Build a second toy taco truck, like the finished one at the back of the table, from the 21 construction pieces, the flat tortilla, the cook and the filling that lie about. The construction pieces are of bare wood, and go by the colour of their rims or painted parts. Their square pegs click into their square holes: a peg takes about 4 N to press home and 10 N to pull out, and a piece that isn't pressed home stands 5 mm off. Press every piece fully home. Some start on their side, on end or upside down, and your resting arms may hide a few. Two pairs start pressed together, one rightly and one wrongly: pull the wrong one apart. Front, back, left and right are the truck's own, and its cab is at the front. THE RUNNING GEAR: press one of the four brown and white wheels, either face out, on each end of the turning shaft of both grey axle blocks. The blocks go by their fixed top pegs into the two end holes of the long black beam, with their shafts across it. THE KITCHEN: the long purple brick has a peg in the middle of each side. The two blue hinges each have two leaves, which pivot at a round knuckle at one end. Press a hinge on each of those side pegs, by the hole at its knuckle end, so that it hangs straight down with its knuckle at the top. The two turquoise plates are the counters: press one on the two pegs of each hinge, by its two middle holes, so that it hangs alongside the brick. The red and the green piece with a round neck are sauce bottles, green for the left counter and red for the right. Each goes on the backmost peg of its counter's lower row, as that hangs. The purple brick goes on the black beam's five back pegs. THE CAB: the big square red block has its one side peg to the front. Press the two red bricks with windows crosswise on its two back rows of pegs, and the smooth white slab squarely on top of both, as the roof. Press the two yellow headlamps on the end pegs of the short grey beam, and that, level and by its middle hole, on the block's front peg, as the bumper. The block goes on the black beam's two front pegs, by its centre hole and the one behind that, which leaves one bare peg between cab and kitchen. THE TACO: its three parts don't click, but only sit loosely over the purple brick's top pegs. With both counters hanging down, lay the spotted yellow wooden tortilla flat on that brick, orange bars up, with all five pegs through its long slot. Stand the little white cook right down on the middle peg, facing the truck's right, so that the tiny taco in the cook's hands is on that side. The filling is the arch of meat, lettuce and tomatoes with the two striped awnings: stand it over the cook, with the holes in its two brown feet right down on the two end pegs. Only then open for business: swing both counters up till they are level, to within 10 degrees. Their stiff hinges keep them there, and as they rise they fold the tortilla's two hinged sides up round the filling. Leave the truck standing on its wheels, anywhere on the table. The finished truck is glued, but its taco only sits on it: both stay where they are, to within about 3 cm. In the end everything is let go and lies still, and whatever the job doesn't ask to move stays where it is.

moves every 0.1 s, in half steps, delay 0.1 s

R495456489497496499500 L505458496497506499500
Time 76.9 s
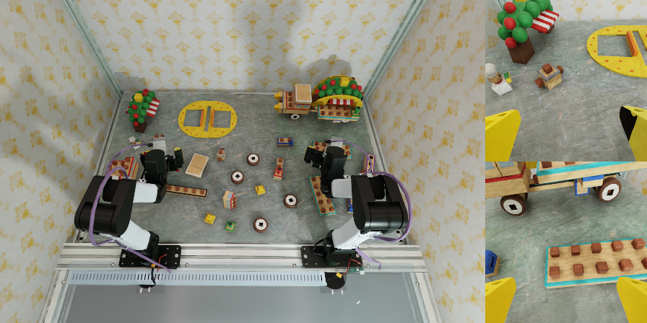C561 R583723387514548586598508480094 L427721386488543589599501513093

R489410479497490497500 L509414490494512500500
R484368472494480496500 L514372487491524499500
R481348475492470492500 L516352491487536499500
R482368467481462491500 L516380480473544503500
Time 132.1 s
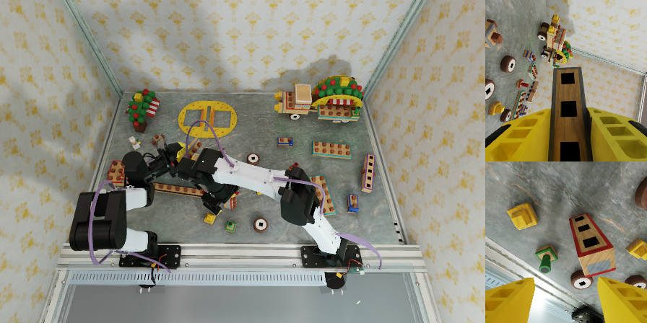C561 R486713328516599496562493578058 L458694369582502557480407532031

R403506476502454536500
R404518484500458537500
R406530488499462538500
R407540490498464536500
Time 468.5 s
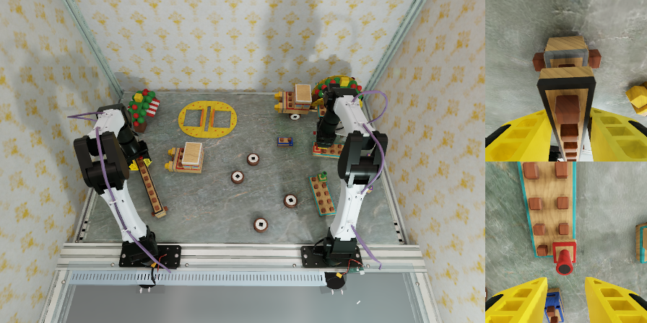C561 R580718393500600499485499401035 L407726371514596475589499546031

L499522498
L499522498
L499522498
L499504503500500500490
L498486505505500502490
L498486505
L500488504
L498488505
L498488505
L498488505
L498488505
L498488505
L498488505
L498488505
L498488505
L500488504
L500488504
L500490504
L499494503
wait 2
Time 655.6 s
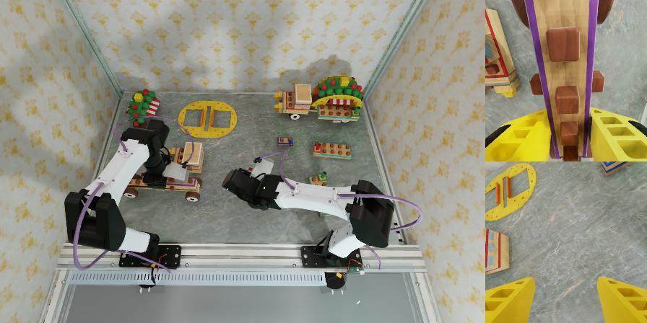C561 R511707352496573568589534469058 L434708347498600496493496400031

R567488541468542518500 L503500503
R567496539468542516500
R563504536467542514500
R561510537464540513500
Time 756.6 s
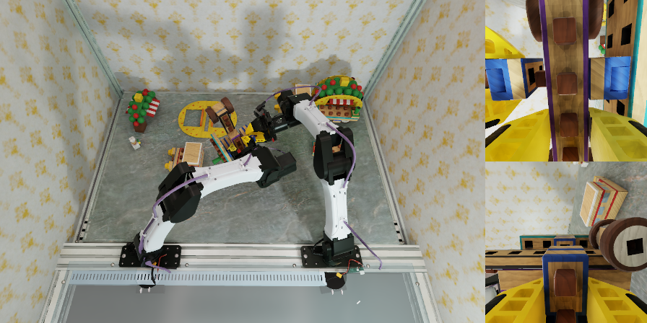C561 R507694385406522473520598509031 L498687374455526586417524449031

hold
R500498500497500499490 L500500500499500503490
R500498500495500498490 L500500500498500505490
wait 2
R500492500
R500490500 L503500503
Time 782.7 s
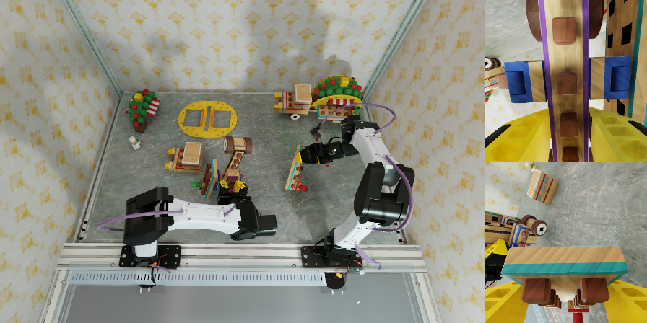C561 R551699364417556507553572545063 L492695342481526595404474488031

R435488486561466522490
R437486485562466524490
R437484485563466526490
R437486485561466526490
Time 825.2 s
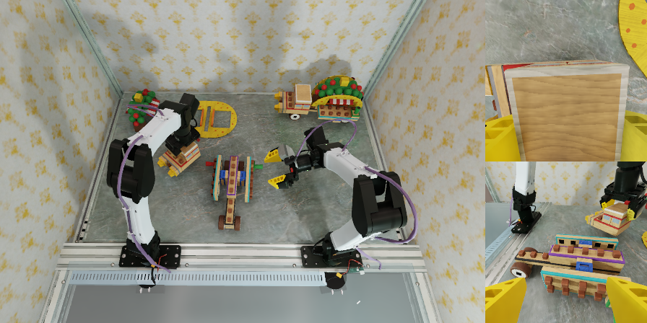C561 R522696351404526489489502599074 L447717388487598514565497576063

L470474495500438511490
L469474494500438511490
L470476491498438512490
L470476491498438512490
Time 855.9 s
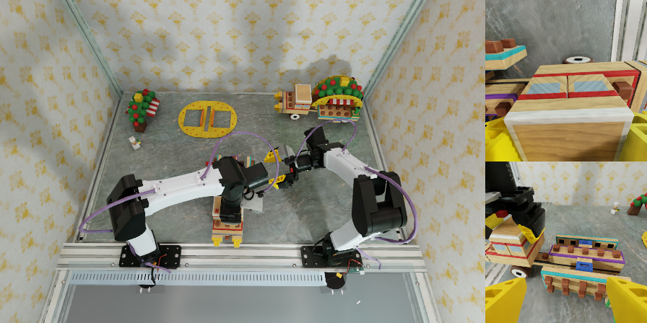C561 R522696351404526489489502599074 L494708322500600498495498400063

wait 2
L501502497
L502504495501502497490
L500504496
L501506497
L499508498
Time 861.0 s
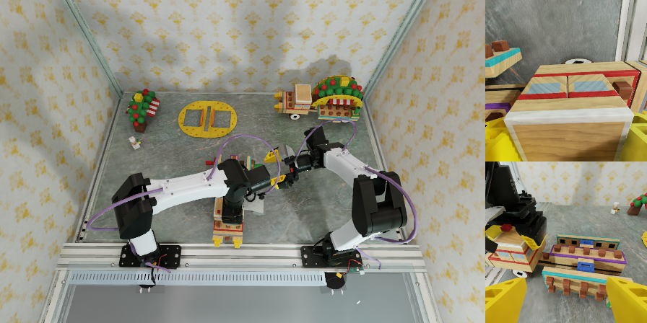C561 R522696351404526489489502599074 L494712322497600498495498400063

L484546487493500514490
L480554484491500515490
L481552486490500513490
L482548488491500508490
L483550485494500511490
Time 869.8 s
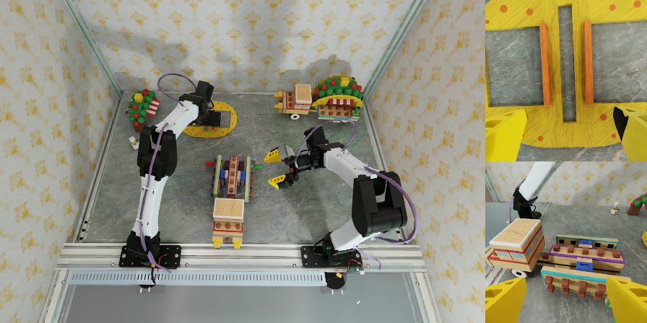C561 R522696351404526489489502599074 L464729427503592540600499495082

L496484543517500499500
L496482543517500499500
L496484536515500500500
L496486526513500499500
L498490516509500501500
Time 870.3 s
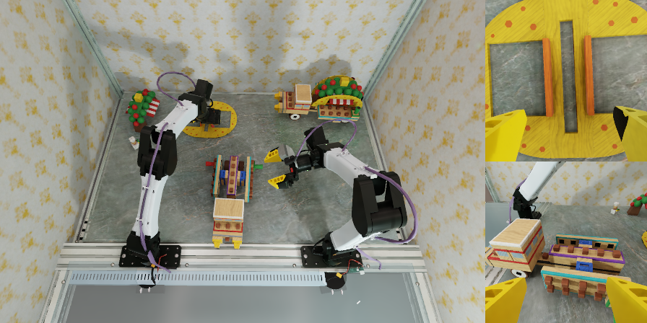C561 R522696351404526489489502599074 L464728430504590544600499495082

L501496508
hold
hold
L498502496
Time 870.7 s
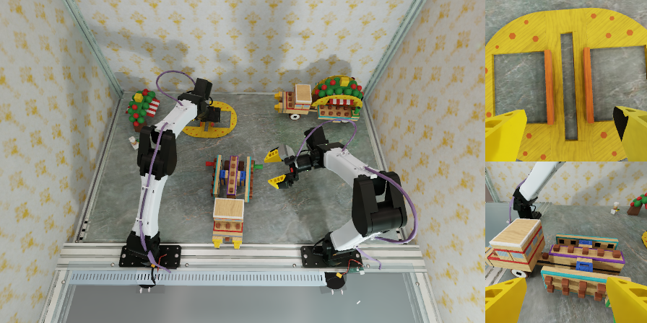C561 R522696351404526489489502599074 L464727432504588547600498494082

L498502496
L498502496
L498502496
L500502496
L500502496
L500502496
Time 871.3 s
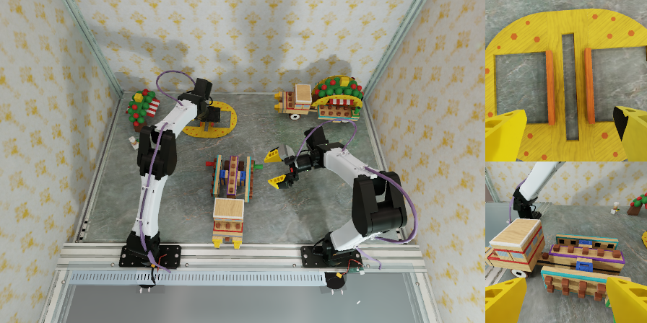C561 R522696351404526489489502599074 L464727433504588547600499495082

L500502496
L503518507
L504530516
L504538524
L504532524
L504518524
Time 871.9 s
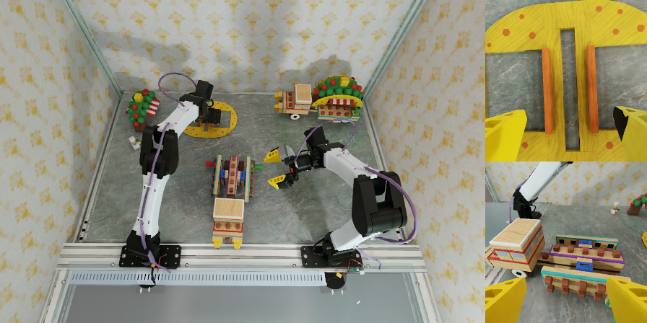C561 R522696351404526489489502599074 L464732434503589546600499495082

L503508523
L504504524
L500508522
L500510520
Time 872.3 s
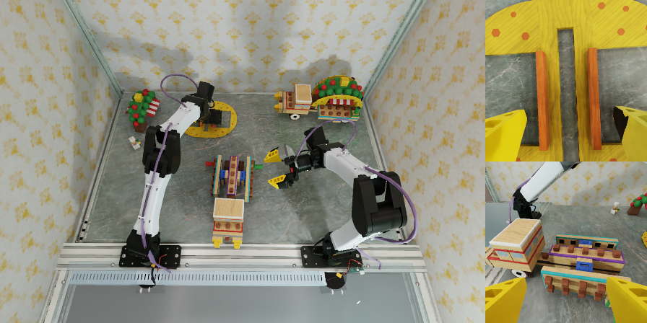C561 R522696351404526489489502599074 L465735436503589546600499495082

L500510520
L499508522
L498502520
L498500516
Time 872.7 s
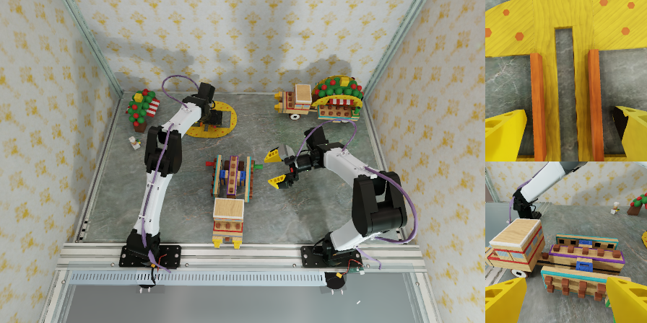C561 R522696351404526489489502599074 L465738437503589545600500495082

L497500512
L497498512
L497500512
L497500512
L497500512
L495500509
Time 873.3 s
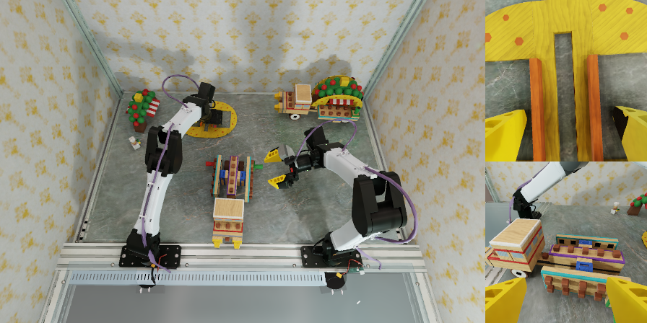C561 R522696351404526489489502599074 L465738438503589546600499494082

L497500503
L498500501
hold
hold
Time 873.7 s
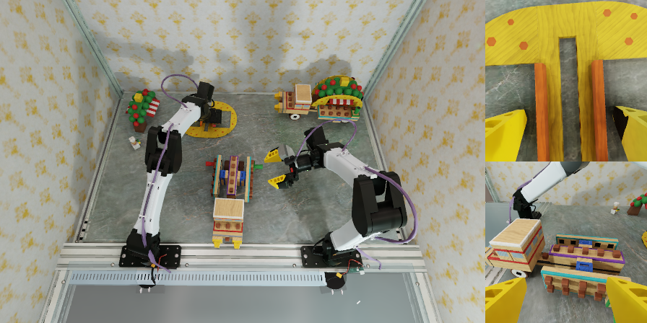C561 R522696351404526489489502599074 L464738439503588547600499495082

L504500498499500498460
L502500499499500498460
L502500499499500498460
L502500499497500499460
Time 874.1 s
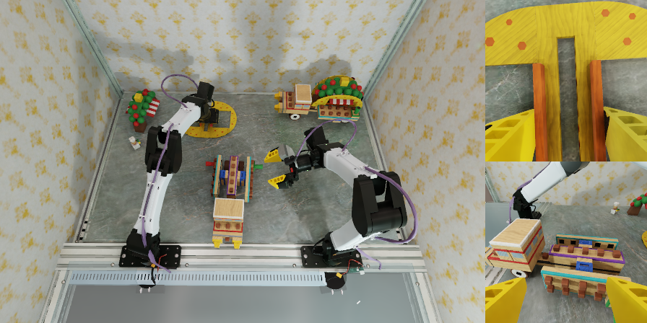C561 R522696351404526489489502599074 L464738439503588547600499495056

L502500499497500499460
L501500497497500499460
L499502492
L499500492
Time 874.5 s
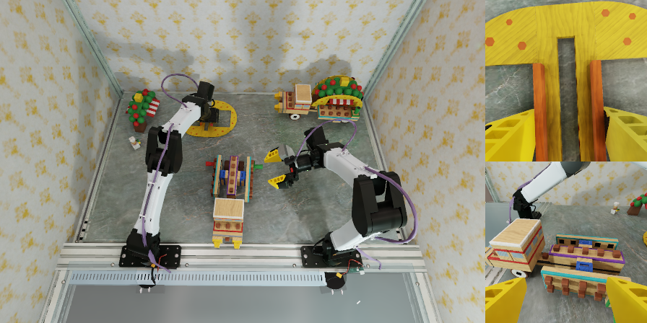C561 R522696351404526489489502599074 L465737440503588548600499495056

L499500492
L499500492
L499500492
L500500494
L498500494
L498500494
L498500496
hold
R526492515500510500500 L499484498
R550482531500520500500 L499470498
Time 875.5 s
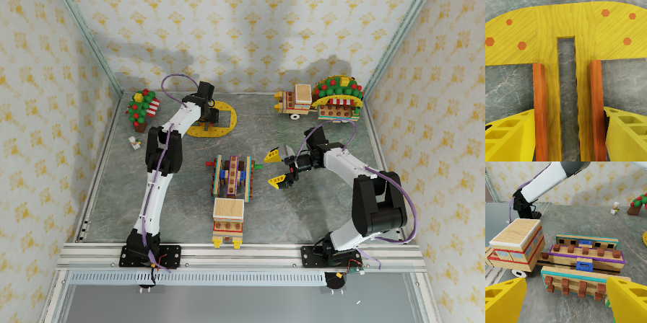C561 R523696351404526490490502599074 L464738439503588547600499495056

R553480534500522500500 L500466500
R558470534500524500500 L501456502
R560464533502524499500 L503446507
R554462531502522499500 L504446514507498497490
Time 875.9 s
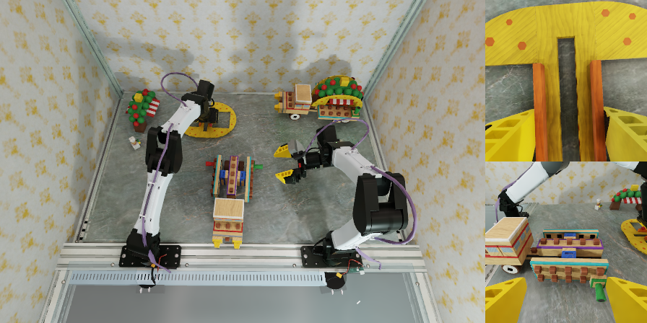C561 R531696357403526502503504600074 L464735437502590543600500495056

R554462531502522499500 L478440516510500498490
R554464529502522499500 L454438515508500499490
R556466529502522499500 L438432513508498499490
R537470517500516500500 L462408497510500498490
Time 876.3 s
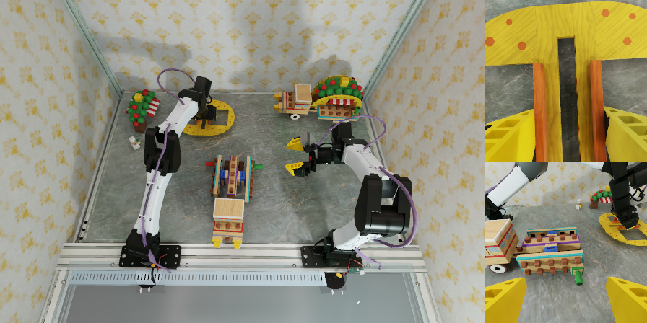C561 R541692363405526515516503599074 L460733437502591542600500496056

R517478504500508500500 L498382479512504497490
R505482496 L529366466514506496490
R503484497 L551370457514508496490
R503486497 L562388446512506497490
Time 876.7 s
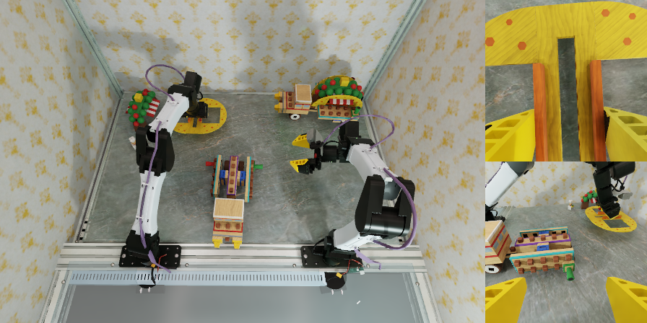C561 R544691365405526519520502598074 L454723434501591541600500498056

R503486497 L560410438510504498490
R503486497 L557420435508502499490
R502490499 L551420435510500498490
R503494501 L544416440513498499490
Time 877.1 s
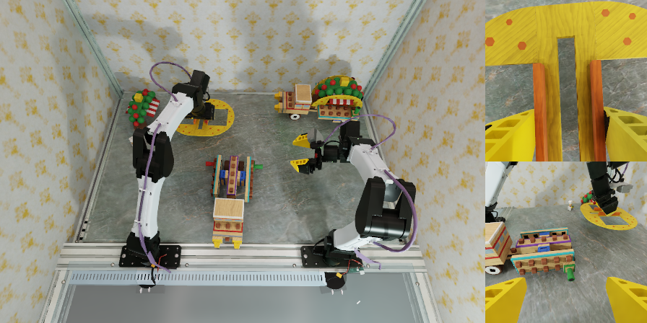C561 R544689365405526520521502598074 L463715423503592539600499494056

R501500502 L543418436513496499490
L542420435515496500490
L539426433513494501490
L537432428513494501490
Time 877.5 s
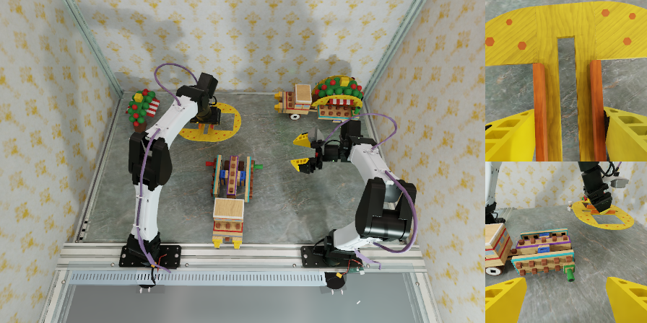C561 R544689365405526520521502598074 L470708412504592538600498493056

L535436429515494500490
L530440427513494501490
L530442427515494500490
L528444427517494499490
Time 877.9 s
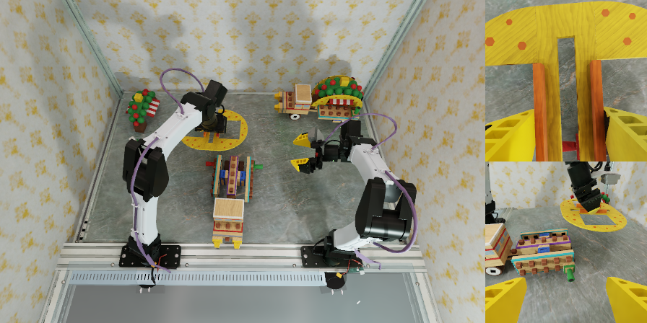C561 R544689365405526520521502598074 L476703399504593538600499493056

L525450424515494500490
L525454424517494499490
L522460423517494499490
L520466424517494499490
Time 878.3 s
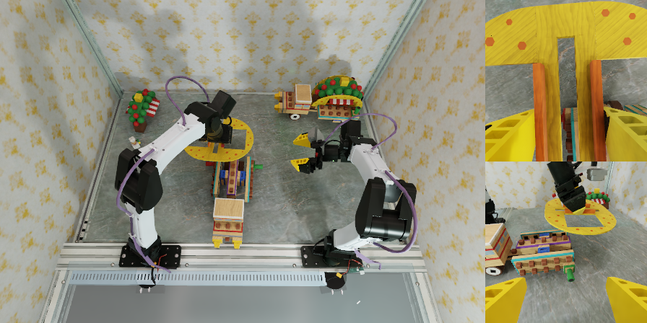C561 R544689365405526520521502598074 L481700385503592538600500492056

L521472426517494499490
L522478428519494499490
L521484431519494499490
L525482452520492496490
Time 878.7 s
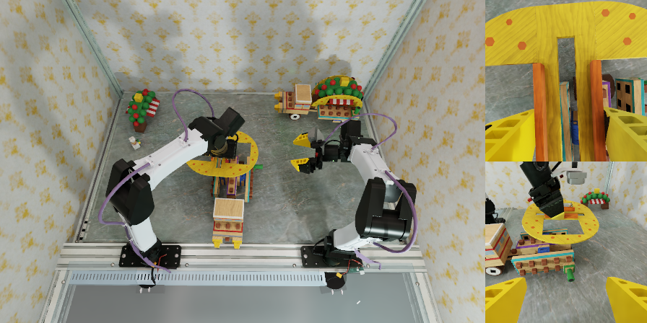C561 R544689365405526520521502598074 L484701371502592538600502491056

L530478474519492494490
L532478489519490494490
L533482490519492494490
L536484487518494497490
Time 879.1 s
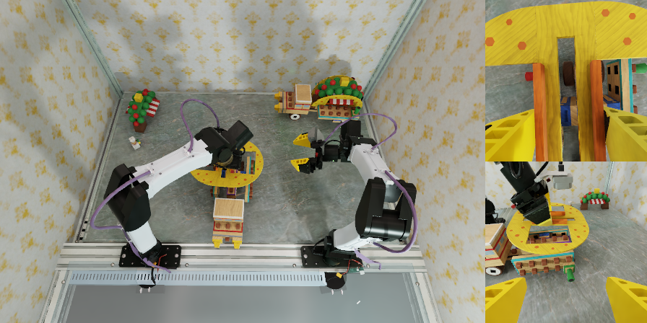C561 R544689365405526520521502598074 L489701363502592540600502492056

L538488486516494497490
L527498497514494498490
L516508506514494498490
L508516514513494499490
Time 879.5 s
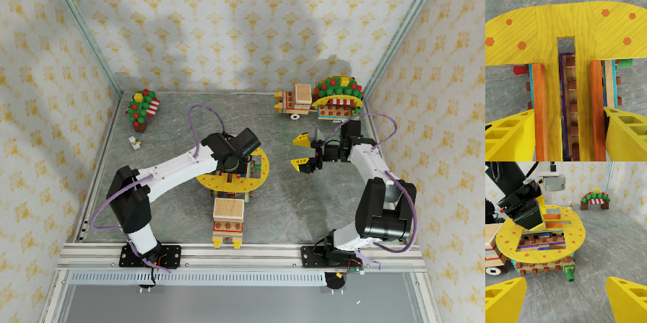C561 R544689365405526520521502598074 L493701359503591541600501492056

L506522515513496499490
L509520516514496498490
L512518519514496496490
L513512521516496496490
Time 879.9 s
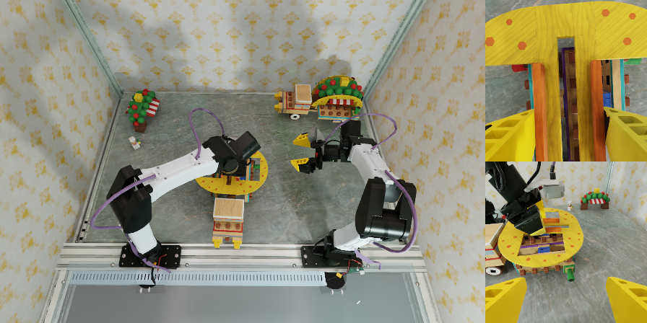C561 R544689365405526520521502598074 L492705359501591541600502493056

L515512520516496496490
L514514518514498498490
L511516517514498498490
L511510517514498498490
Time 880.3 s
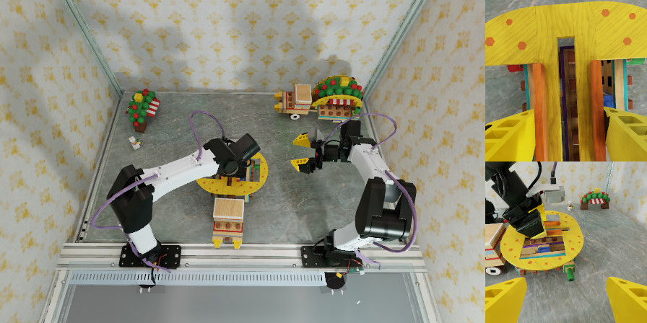C561 R544689365405526520521502598074 L492707359502591541600501493056

L511506517514498498490
L512498519514498496490
L512498519514498498490
L511498517514498498490
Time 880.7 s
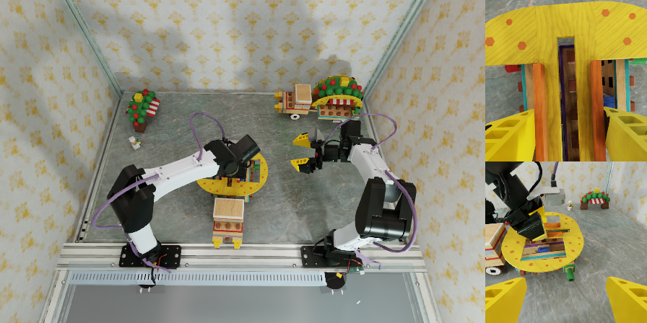C561 R544689365405526520521502598074 L492709359502591541600501493056

L511498515513498499490
L510500513511498500490
L508500508508498499490
L504500505
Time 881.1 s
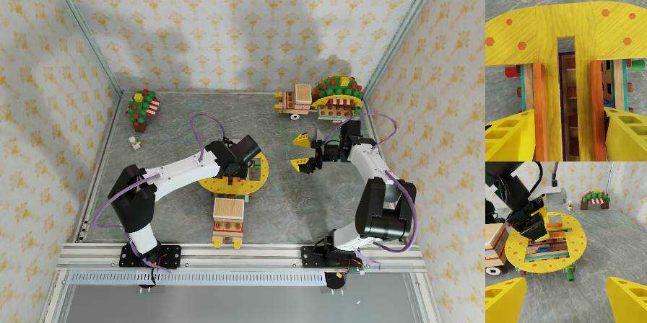C561 R544689365405526520521502598074 L493709361502589545600501494056

hold
hold
hold
hold
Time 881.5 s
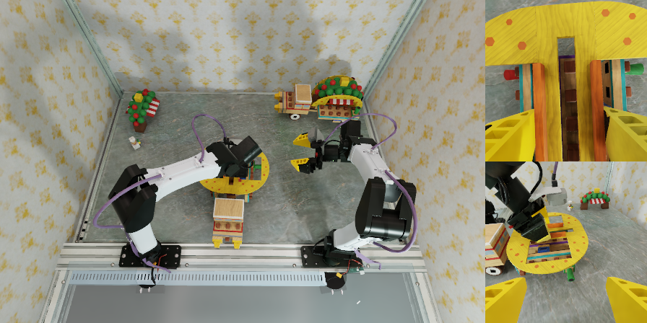C561 R544689365405526520521502598074 L494709361502588547600501494056

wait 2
L500500489
L501500482499502498490
L501502478
L500496478
L501490482501500493490
L501484487503500492490
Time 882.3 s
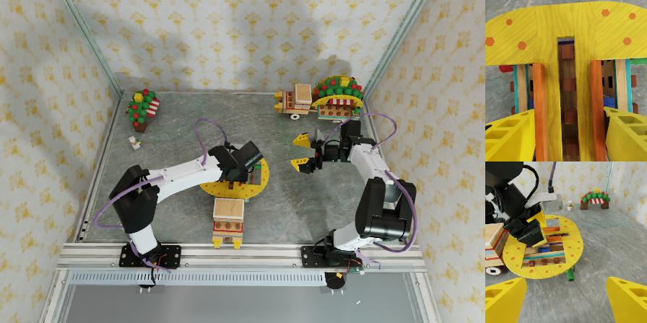C561 R544689365405526520521502598074 L494712358500589545600503493056

L501482493505500491490
L501484497505500491490
L502484499503500492490
L502482499503500492490
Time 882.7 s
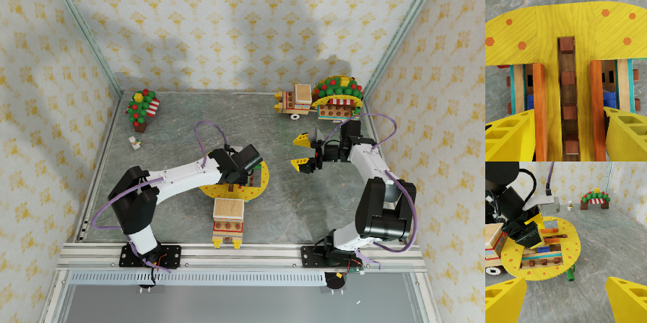C561 R544689365405526520521502598074 L494713357501589545600502493056

L502478499503500492490
L500480500504500494490
L500478500504500494490
L500478500502500495490
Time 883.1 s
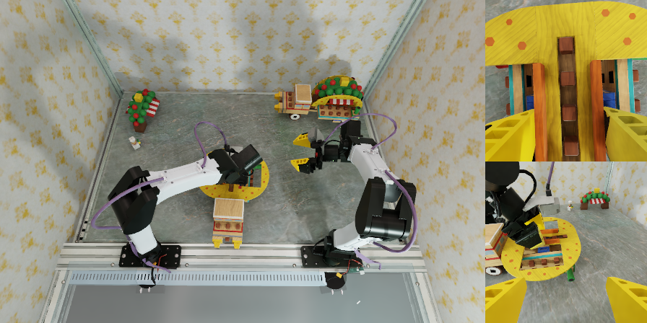C561 R544689365405526520521502598074 L494713357501589545600502493056

L500480500502500495490
L500488500
L500494500
hold
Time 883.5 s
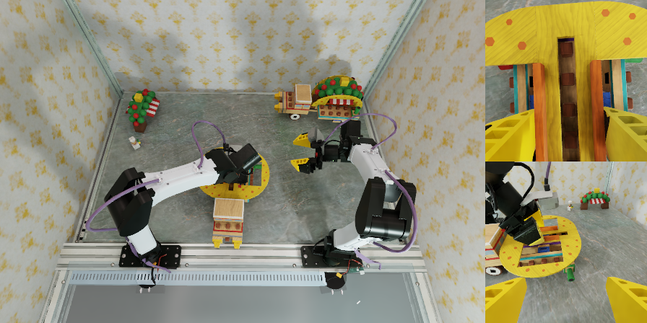C561 R544689365405526520521502598074 L494711357504588547600499493056

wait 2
L499510498496500502490
L499516498495500504490
L501522497496500506490
L501526497494500507490
L499526498494500507490
L499526498494500507490
L499532498492500508490
L499538498493500509490
L499544498491500510490
L499540498491500510490
L499536498493500509490
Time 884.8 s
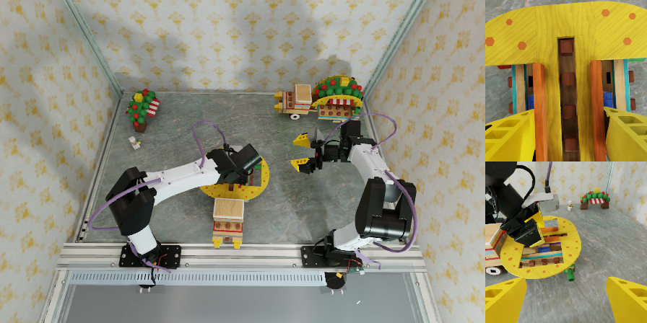C561 R544689365405526520521503598074 L494712357502589546600501494056

L499530498494500507490
L499526498494500507490
L499526498494500507490
L499526498494500507490
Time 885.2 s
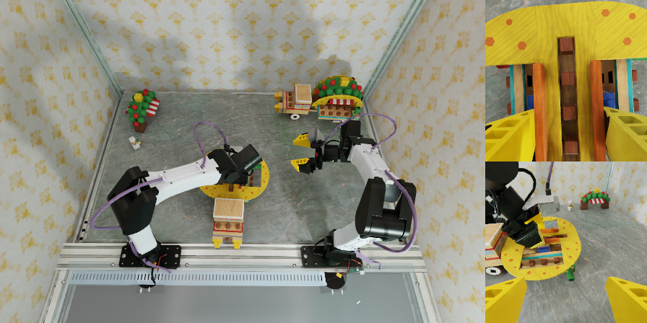C561 R544689365405526520521503598074 L494713357502589546600502494056

L499522498496500506490
L499514498
L498514496
L498514494495502504490
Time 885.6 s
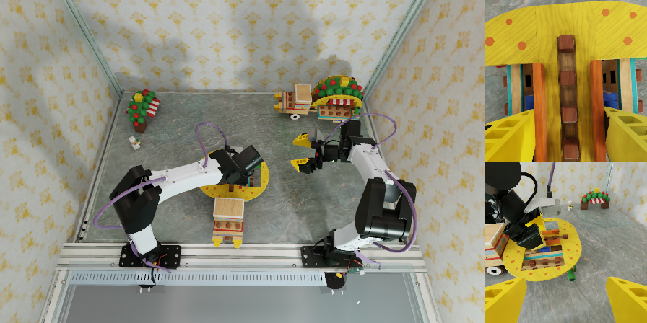C561 R544689365405526520521503598074 L494715358500589546600503494056

L499512492494502502490
L501510491492502501490
L499510492494502500490
L499510492494502502490
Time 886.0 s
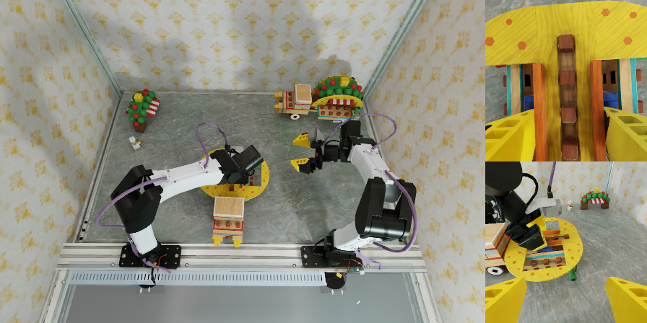C561 R544689365405526520521503598074 L494715358500588547600503495056

L499510492494502502490
L497510493494502502490
L497510493
L497510493
L499508492
L497508493
L498504494496500502490
L499500498500500500490
L499500498500500500514
L499500498500500500511
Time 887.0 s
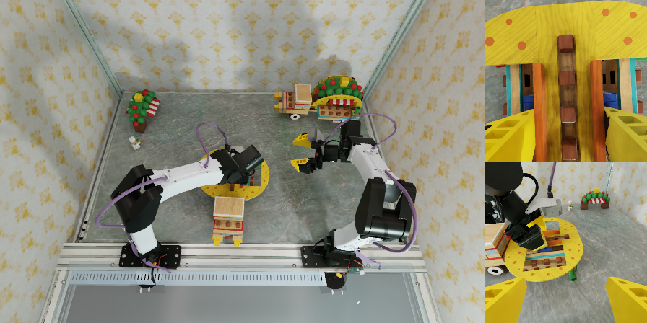C561 R544689365405526520521503598074 L494715358500588547600503495056

L499500498500500500510
hold
hold
hold
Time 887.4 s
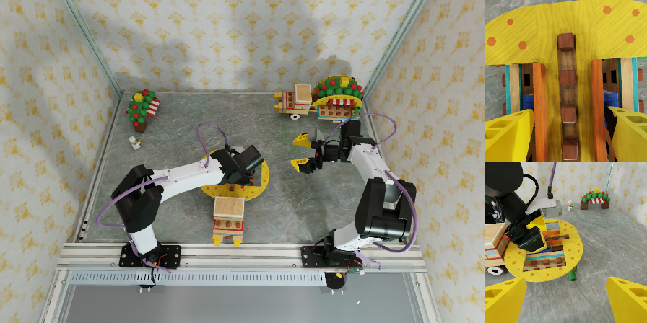C561 R544689365405526520521503598074 L494715358500589546600503495066

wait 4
L500478489
L500458478
L499440468
L501420462
L476412480501484491500
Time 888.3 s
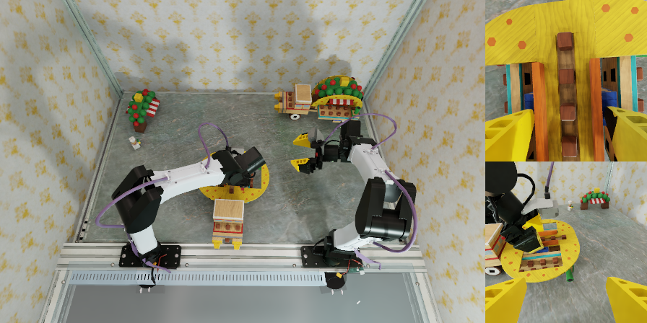C561 R544689365405526520521503598074 L494714354498590543600506493066

L446404506505464485500
L420412527505450481500
L407422542507442480500
L431438536508456483500
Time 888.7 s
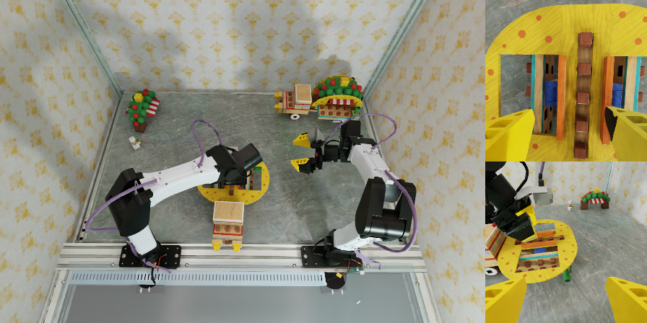C561 R544689365405526520521503598074 L488708353495592539600503506066

L433444533509458485500
L430448534506456484500
L438450533509462485500
L431450536509458485500
